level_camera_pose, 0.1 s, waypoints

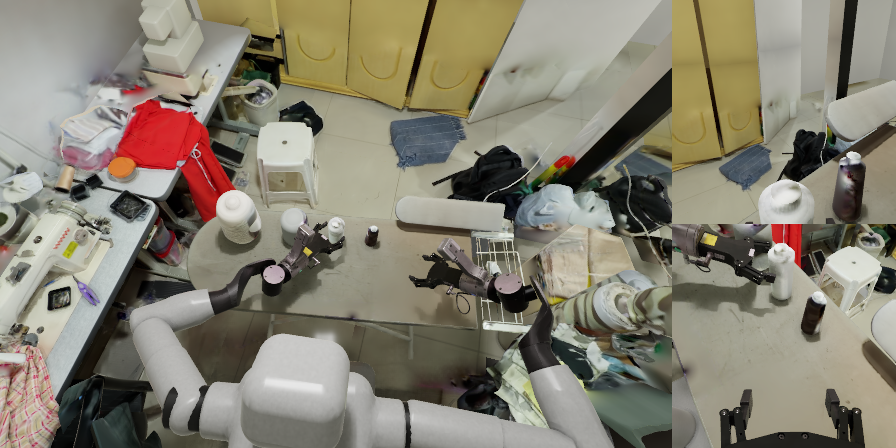R 255 978 351, -64 62 46, 59 1 81, 70. L 6 1057 497, 65 26 71, 74 0 -68, 69. Camera 1144, 1 89 45, 100 -2 0
R564744338436562546559501581070 L502764374565526571574500432069

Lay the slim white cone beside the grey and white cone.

R564745338436562545558502581070 L501756374565527571574499432070
